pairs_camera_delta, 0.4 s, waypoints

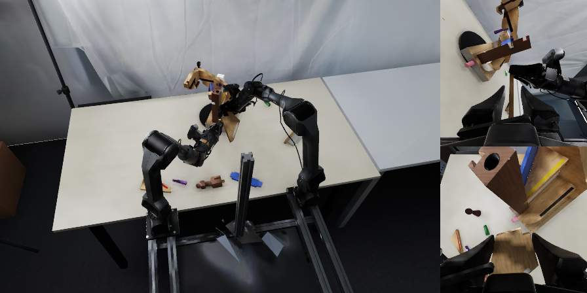R 30 -147 1379, -46 38 80, 79 -24 57, 72. L -6 -85 1317, 43 -59 68, 36 -58 -73, 28. Camera 1146, 0 -63 -78

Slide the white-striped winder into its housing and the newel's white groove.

R: position x=-7 y=-4 z=-6 rotation rx=+0.1 ry=-1.4 rz=+0.4 grip=-12 | L: position x=+0 y=+0 z=+0 rotation rx=-0.1 ry=+0.0 rz=+0.0 grip=+1
